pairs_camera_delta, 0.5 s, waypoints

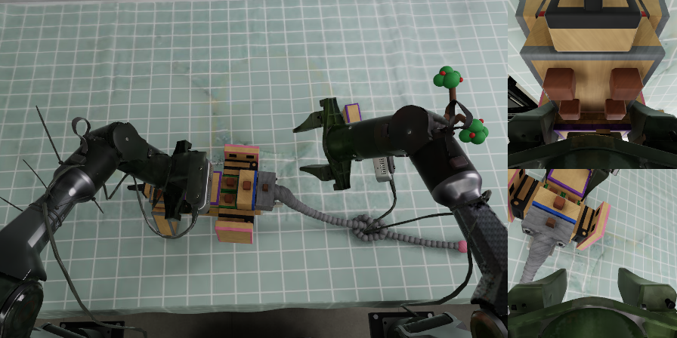R 88 -35 726, -58 6 81, -17 -98 -4, 59. L -93 44 790, 52 36 78, 8 -92 38, 63. Camera 856, 0 -38 -93

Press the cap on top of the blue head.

R: position x=+37 y=-33 z=+63 rotation rx=+17.1 ry=+9.2 rz=-16.5 grip=-1 | L: position x=-7 y=+12 z=+15 rotation rx=-1.9 ry=-1.9 rz=+1.9 grip=-41
